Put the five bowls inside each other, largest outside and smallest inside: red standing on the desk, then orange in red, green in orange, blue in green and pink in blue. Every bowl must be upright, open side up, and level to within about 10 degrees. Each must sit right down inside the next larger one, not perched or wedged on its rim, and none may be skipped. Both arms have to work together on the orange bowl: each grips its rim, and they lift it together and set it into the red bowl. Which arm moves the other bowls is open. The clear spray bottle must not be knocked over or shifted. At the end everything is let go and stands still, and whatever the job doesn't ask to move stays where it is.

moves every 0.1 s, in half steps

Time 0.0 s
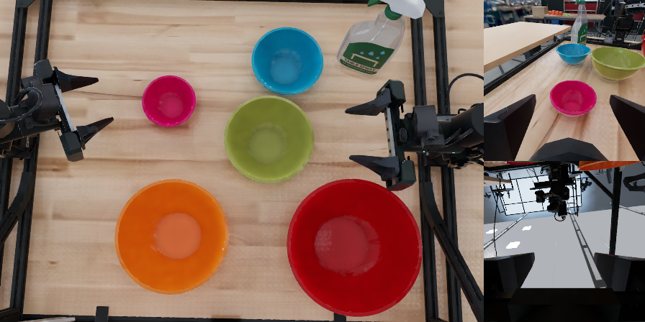C580 R543677293400491501500490400080 L432693316587533537539501408080

R487506494496502494500 L500500485504504502500
R474512489492504490500 L501500468505508502500
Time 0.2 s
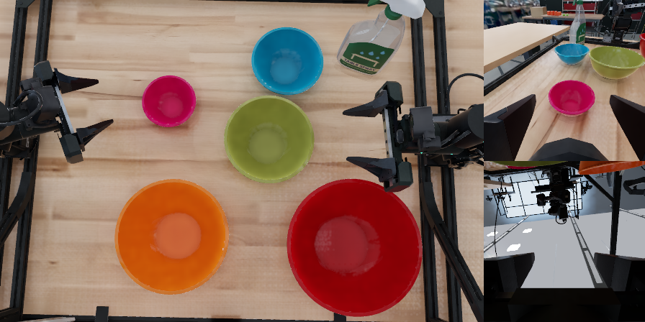C580 R541678292400494501499489401080 L432693314587533536537503407080

R450520475482508477485 L502498433514522508485
R430528466473512464485 L501498404520534514485
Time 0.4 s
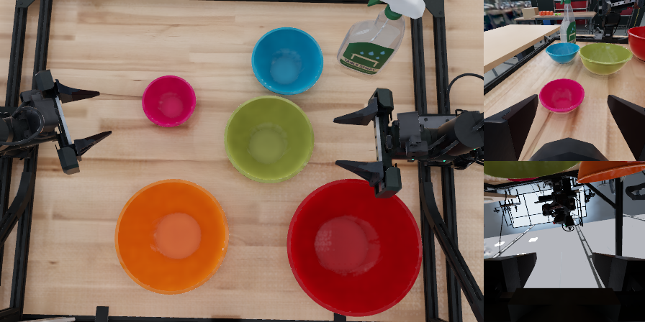C580 R536680290400504505495483402070 L433692307589534530528509405071

R419534461461518450471 L501498386529548519471
R415538460456522441479 L502498384532554521479
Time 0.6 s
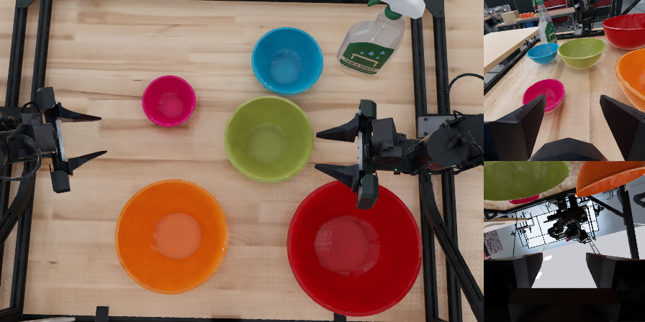C580 R528683286403523510484472405052 L433692295591537518511520403053

R419538461454522437479 L503502387536558523478
R424542464454520436489 L503502392537560521489
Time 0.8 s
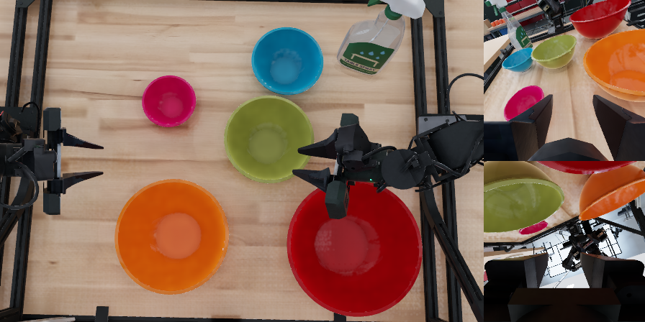C580 R520688282412546512469463413040 L433692284590543504489532406040

R428534461453520439493 L504502394537560521494
R430534462454520437500 L504504394536560523500
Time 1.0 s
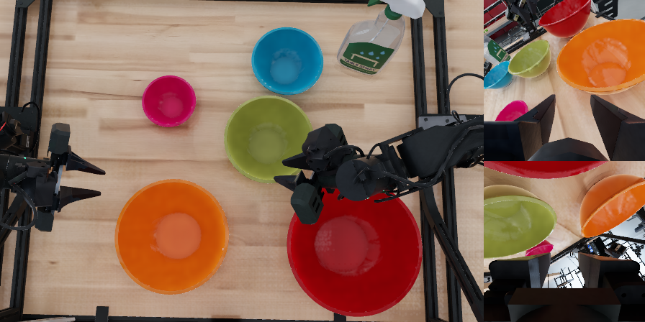C580 R513691278425565509454458422036 L434693273586550492467542416037

R428534461452522437500 L505506391536558523500
R424534459452522437500 L505508386534558522500
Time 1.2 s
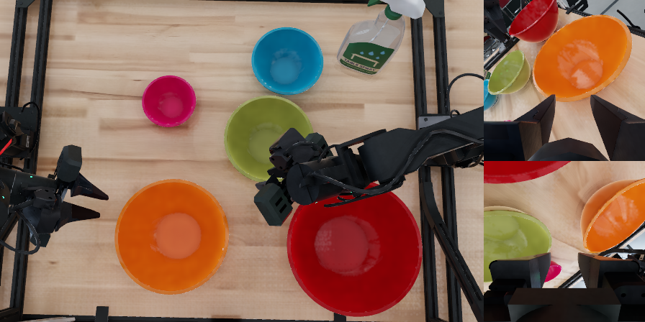C580 R507693275437578505442458430036 L434694265580557485452548426037

R420534453455520440500 L508514385531554518500
R417534451457518444500 L510518386529548518500
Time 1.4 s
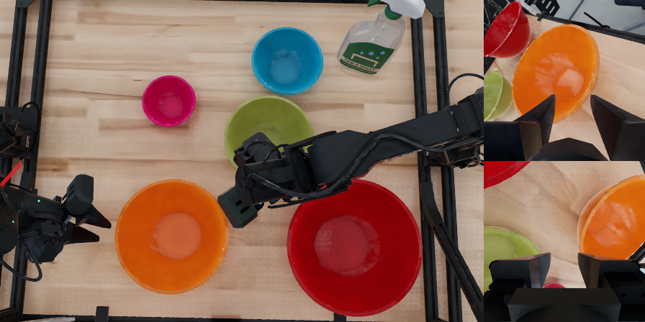C580 R497697270460591493425463445036 L435696250570567476433552447037

R431528463470512460500 L513524418521532512500
R450520471480508476500 L515524447510520507500
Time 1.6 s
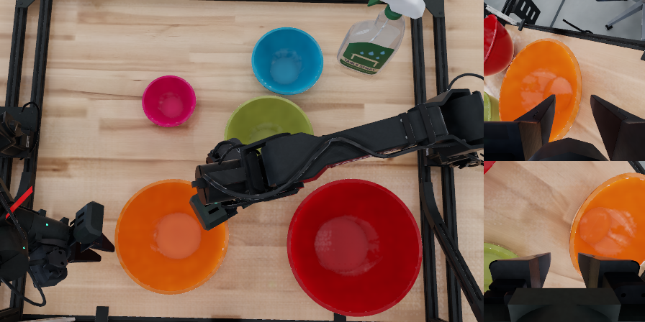C580 R491700267470595486419468451036 L436698243566571473426552457037

R475510487492504490500 L509518480505508504500
R492504494 L501504492
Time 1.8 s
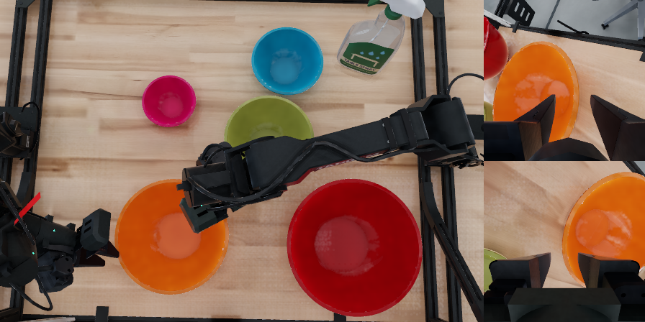C580 R488701265474595484417469453036 L437700240563572473424552460037

hold
hold
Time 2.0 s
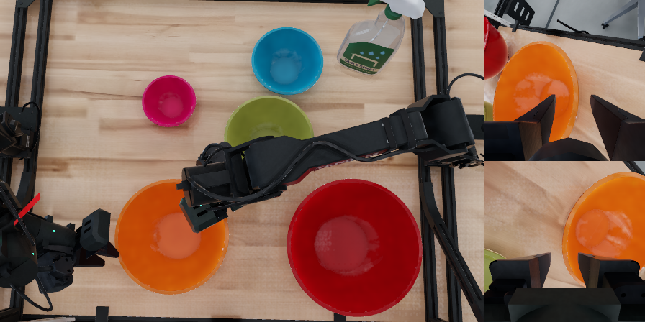C580 R488701265474595484417469453036 L437700240563572473424552460037

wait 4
R499512497 L511510494
R498526495 L522520490
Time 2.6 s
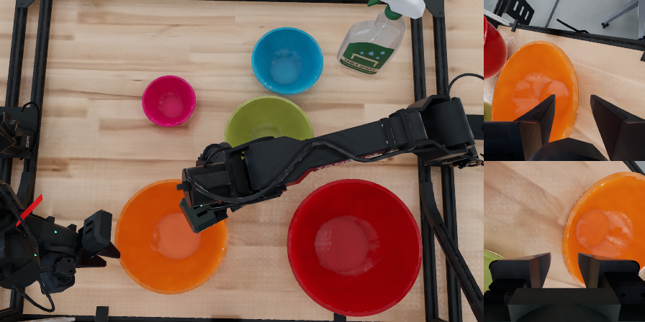C580 R488703265474595484417469453036 L438702240563573473424551460037

R495542491501500498494 L525532487498500499493
R493550492501500498494 L526540486498500499493
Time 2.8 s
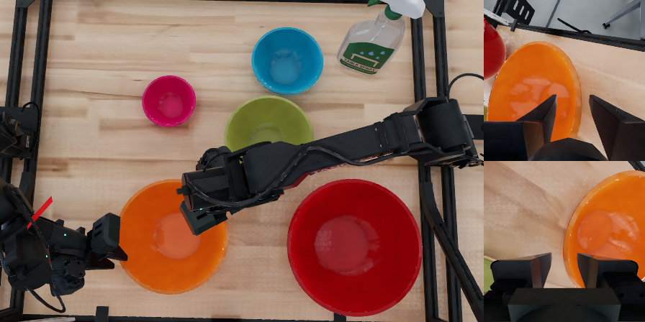C580 R487707264474595484417470453032 L441705238564572473424551459033

R494540495500500500492 L519536491500500500492
R495528496500500500495 L512528492500502500495
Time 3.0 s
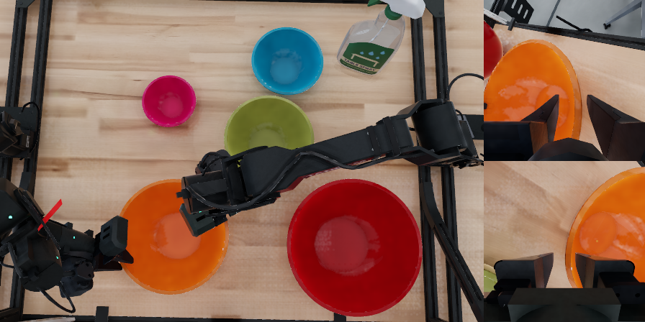C580 R487711263474595484417470453027 L443708238564572473425551459029

R498514499500500500471 L506514496500502500471
R500506500500500500473 L503506499500500500473
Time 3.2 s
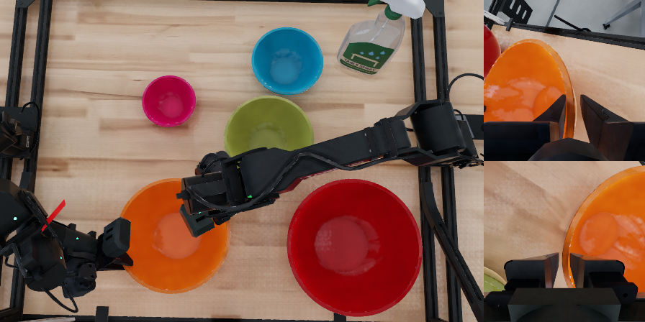C580 R486712263474595483417469453012 L444710237564572473425552459012

R502502501500500500486 L500500500500500500485
R499494502499500502491 L495492498498500499492
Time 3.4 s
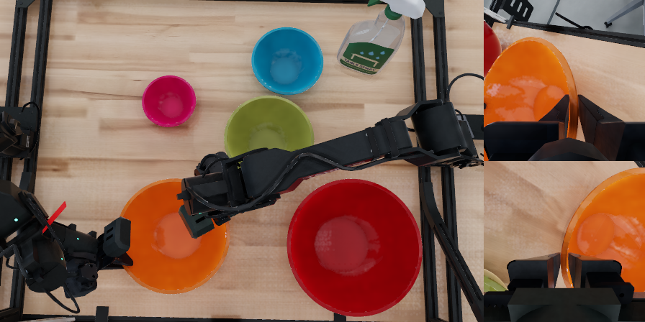C580 R486711263473595483418468453010 L444710238564572473425552459009

R505500504501500498491 L495498498500502500492
R504502502501500498491 L496500498500502500493
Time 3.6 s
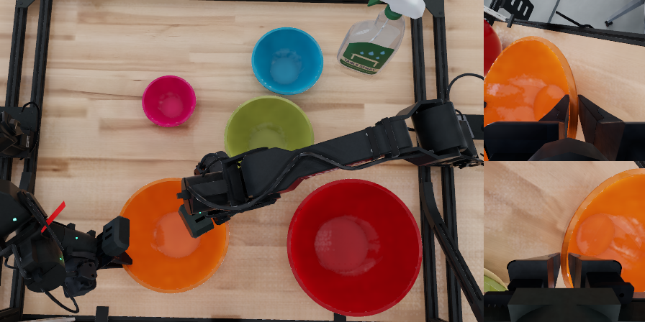C580 R486711263472595483418468453010 L444710238564572474425552459009

R504504502 L497498497
R504504502 L497500497
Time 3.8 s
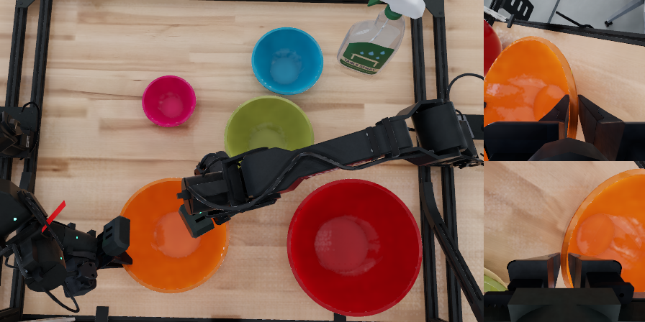C580 R486711263473595483418468453010 L444710238564572474425552459009

R504504502 L497500497
R504504502 L497500497
R505484502 L499480497
R510466502 L503462497
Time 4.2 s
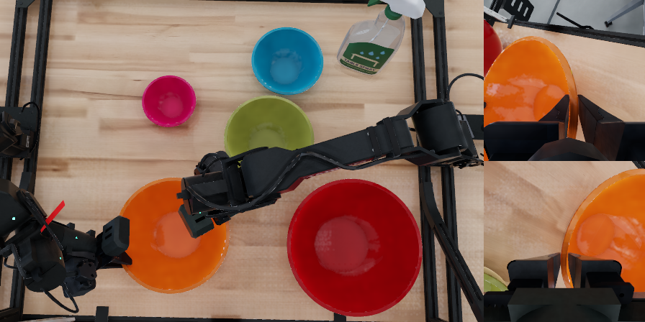C580 R486709263473595483418468453010 L444708238564572474425552459009

R530440501 L522432495
R548424500501502498491 L538416498499502497493
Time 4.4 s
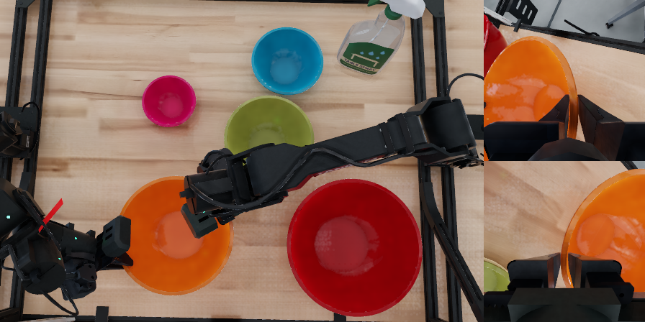C580 R489702263473595483418468453010 L447701238564572474425552459009

R574418496502506496491 L560408498501506494493
R589422492501508494491 L575412499501510492493
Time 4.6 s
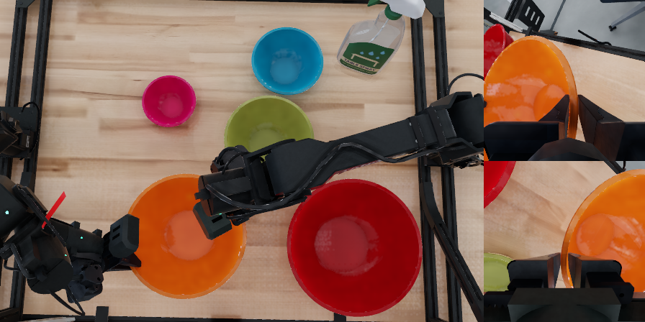C580 R496693262473595484417468454010 L453692238565571473425553460009

R603432491501510492491 L590420501502512490493
R610442490501512492491 L594428501502512490492
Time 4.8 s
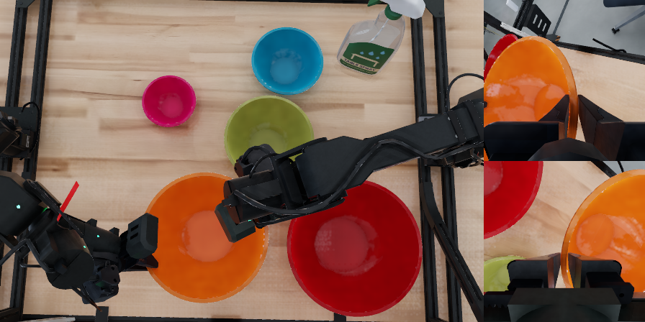C580 R504687261474595484415469456010 L460687238565570472425554462009

R617456489502512490491 L598440500503514488492
R619462488500514489491 L603446500502514486492
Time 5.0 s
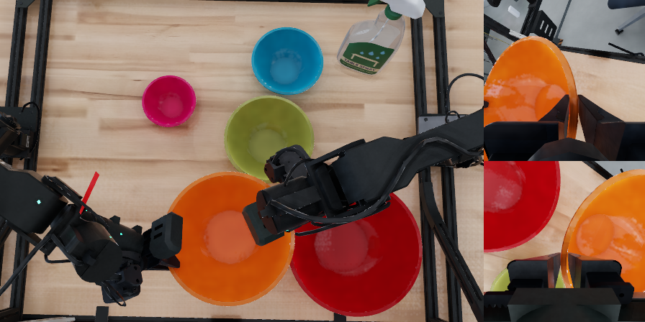C580 R517680259475596486413472461010 L473681239566569470425558467009

R621472489501514487491 L608456503503514484492
R624478488503514488491 L611462502503516484492
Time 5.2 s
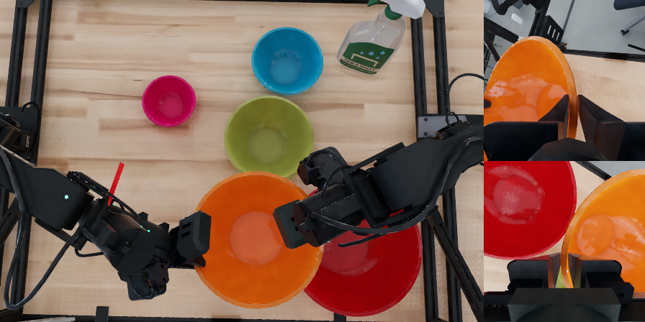C580 R529677257478597487410475465010 L484678239567566467426561471009

R627490487503514488491 L612470500503516484492
R628498488502514490491 L614478501503514484492
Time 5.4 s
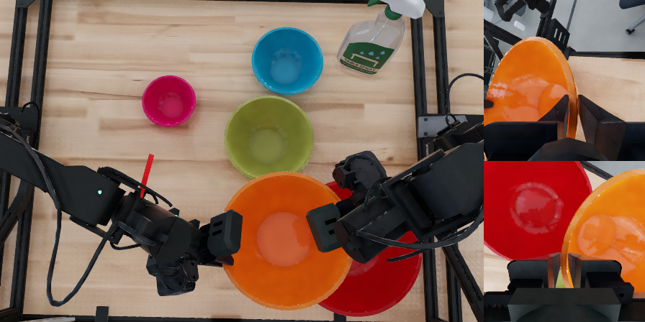C580 R539675256479597489408477468010 L492677240568565466427563475010

R628508488502512490491 L616486500500512485491
R628514489501510492491 L617494498502512486491
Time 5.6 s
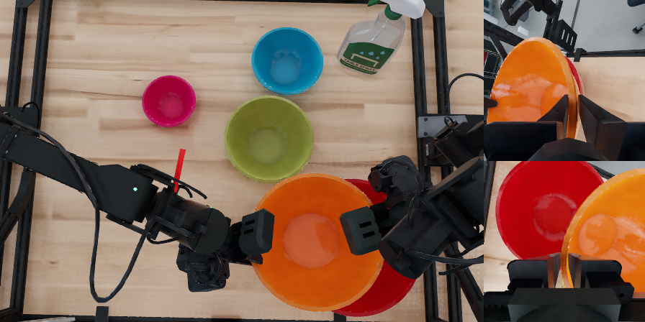C580 R551675255481598490406479472010 L504678240569562463429566478010

R616522491503508493491 L608502494500510489491
R604526494502506495491 L597504493500506491491
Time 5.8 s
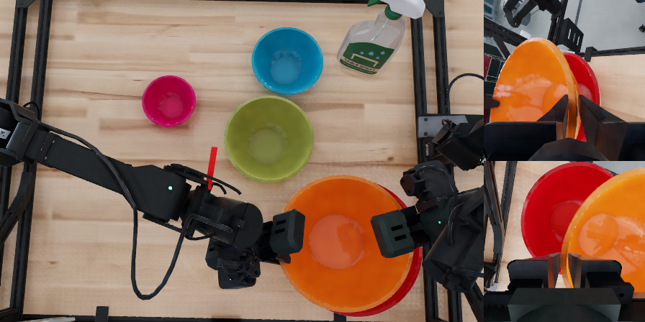C580 R565677253483598491405481475010 L518680240570560461430569480011

R578522498 L571504493499504493491
R556518501 L550500492500504496491
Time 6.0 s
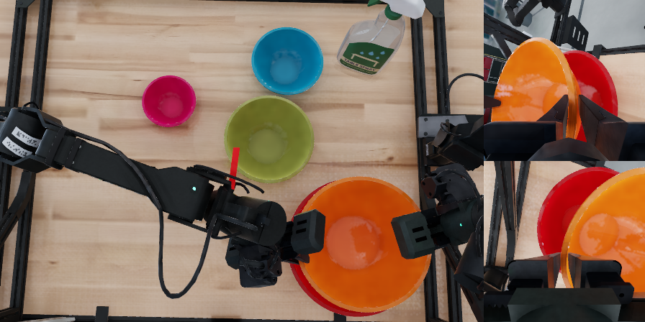C580 R572679253483598492405481476010 L525682240571559461431570481011

R528512502 L525496494
R510506502 L506490492
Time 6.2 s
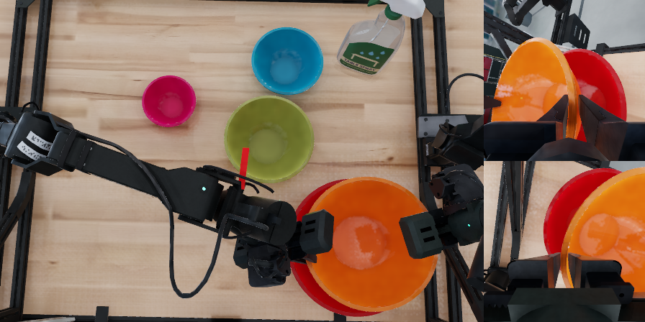C580 R574680253483598492405481476010 L527683240570559461431570481011

R503502503 L497490492
L499490493
L497490492
L499488493
L498494495
L498492495
L498494495
L498494495
R501528498 L496510489
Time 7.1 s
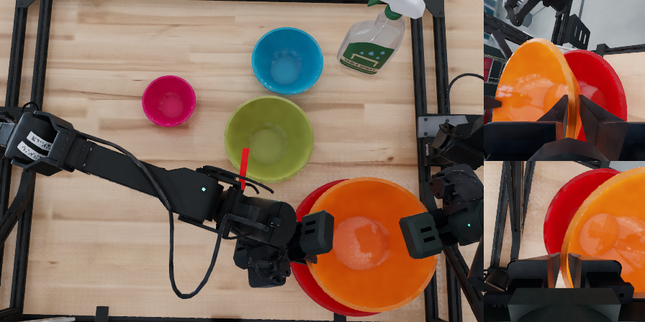C580 R574680253483598492405481476010 L527683240571559461431570481011

R501554494 L496526485497502501490
R502580495504500502491 L498556484498502510490
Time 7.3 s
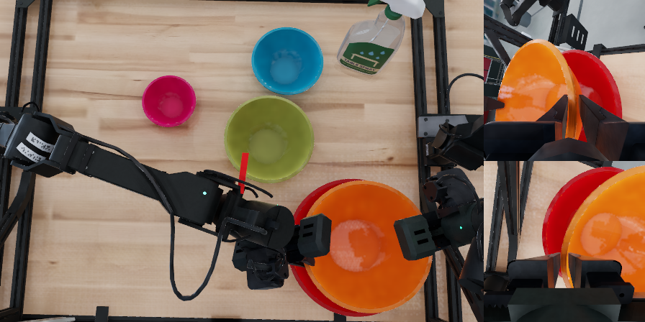C580 R574687252482598492405481476010 L527687239570560460430569481012

R506592496504500506491 L503570488500502515490
R507586499504500506491 L506566492501502513490
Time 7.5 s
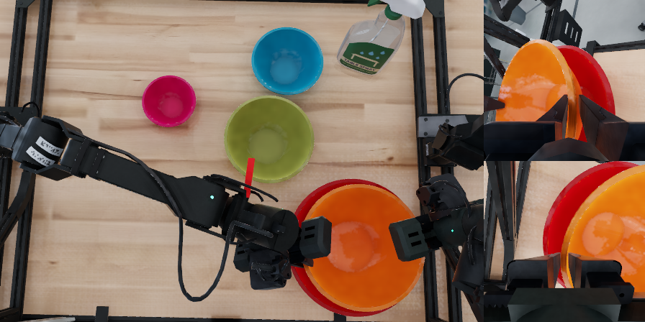C580 R575696252479598493406478475010 L527693238567563460427565481012

R504572500 L504558495500502511490
R504550502 L500544496499502508490
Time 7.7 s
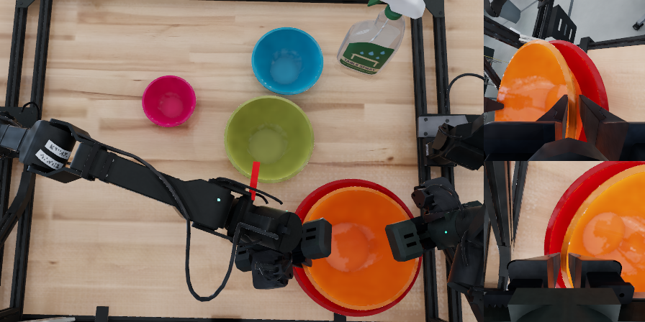C580 R575701251478597493406477475010 L528697238565565460425564481012

R505538504 L500534496
R503520503 L499518497
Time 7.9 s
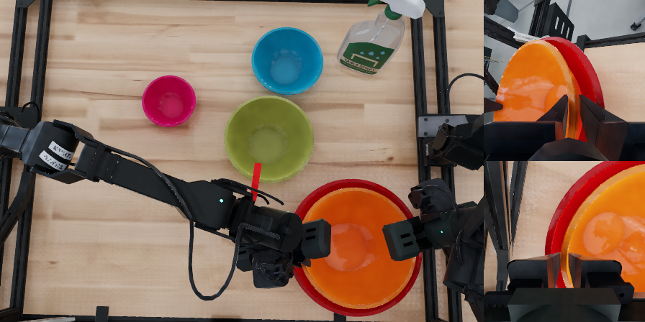C580 R575704251478597493406477475010 L528701238564566460424562481011

R503510503 L499508497
R503504503 L498504499
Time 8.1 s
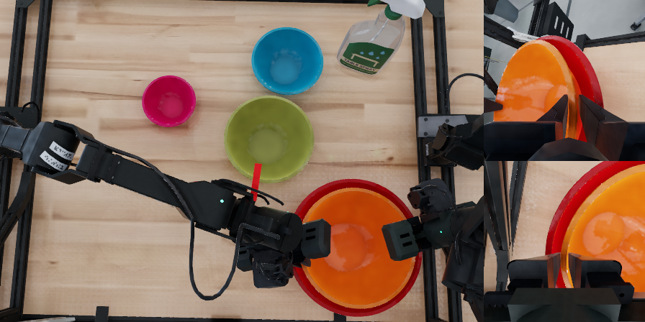C580 R575705252478597493406477475010 L528702238564566460424562481011

R503502503
R503504503 L497502497
R504504502 L497502497
R503504503
R503502503
R503502503503500499514
R503502503503500499508
